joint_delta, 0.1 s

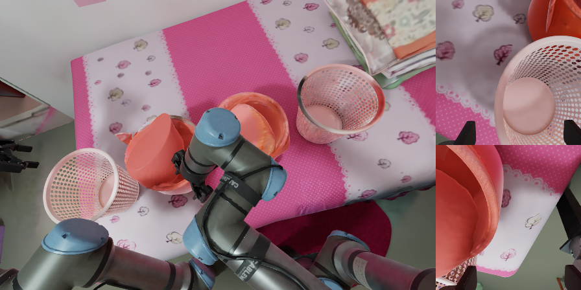R joints -50 -86 -95 -75 116 108, 404 71 385, -12 44 -89, -90 -42 -8, 87. L joints -45 -130 -26 -127 74 102, 621 580 389, 5 -38 -93, -82 -54 18, 88. Camera 286 -77 988, 34 5 -94, -21 -97 -12

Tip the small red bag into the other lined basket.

done
